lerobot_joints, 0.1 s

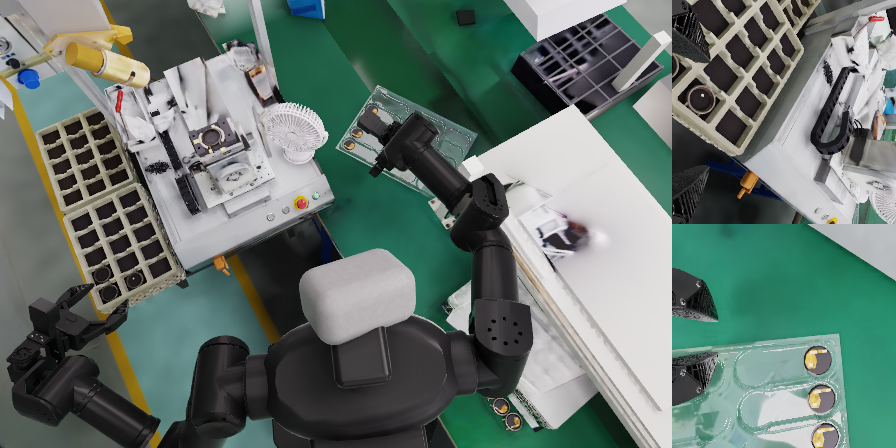R joints -67 -17 68 -52 -28 61 36, 599 -144 41, 19 21 -96, 74 -68 -1, 28. L joints 21 23 67 -109 -4 28 -95, 268 556 215, 71 -40 -58, -49 -87 0, 92. Camera -22 29 1366, 33 -2 -95, -11 -99 -2
{"right_j1.pos": -66.9, "right_j2.pos": -16.8, "right_j3.pos": 67.8, "right_j4.pos": -51.6, "right_j5.pos": -28.2, "right_j6.pos": 61.0, "right_j7.pos": 35.8, "right_grip.pos": 31, "left_j1.pos": 20.6, "left_j2.pos": 22.7, "left_j3.pos": 66.6, "left_j4.pos": -109.2, "left_j5.pos": -4.5, "left_j6.pos": 28.4, "left_j7.pos": -94.6, "left_grip.pos": 100}

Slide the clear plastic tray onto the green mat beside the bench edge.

{"right_j1.pos": -69.0, "right_j2.pos": -16.8, "right_j3.pos": 74.2, "right_j4.pos": -46.4, "right_j5.pos": -24.9, "right_j6.pos": 55.1, "right_j7.pos": 43.5, "right_grip.pos": 31, "left_j1.pos": 20.6, "left_j2.pos": 22.7, "left_j3.pos": 66.6, "left_j4.pos": -109.2, "left_j5.pos": -4.5, "left_j6.pos": 28.4, "left_j7.pos": -94.6, "left_grip.pos": 100}
